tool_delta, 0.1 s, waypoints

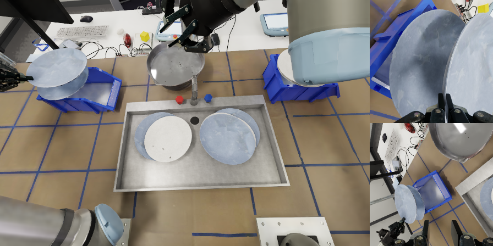R -47 221 319, -65 68 34, 49 72 -49, 31. L -670 441 415, 53 73 43, 57 -68 46, 5. Camera 687, -5 91 41, 100 6 0

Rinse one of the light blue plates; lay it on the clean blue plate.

R500500499501500500499 L516463495500500500495
